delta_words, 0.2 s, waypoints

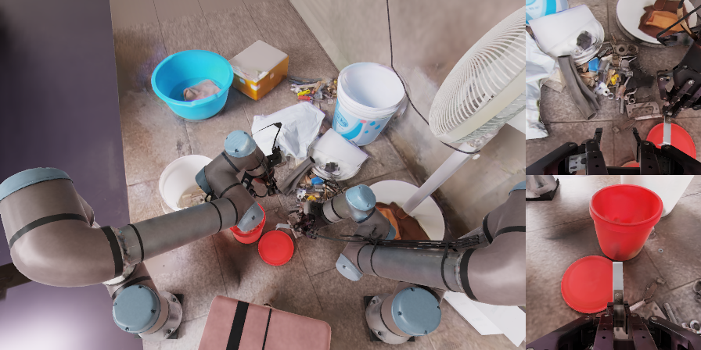R 133 997 386, -51 86 3, 4 -1 100, 14. L 43 891 496, 35 93 9, 24 0 -97, 40. Camera 1086, 0 85 52, 100 0 0

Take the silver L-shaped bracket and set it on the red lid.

R left 39 down 29 near 73 cw 8 tipleft 4 close 14 L left 63 up 23 away 32 ccw 5 tipright 1 close 1
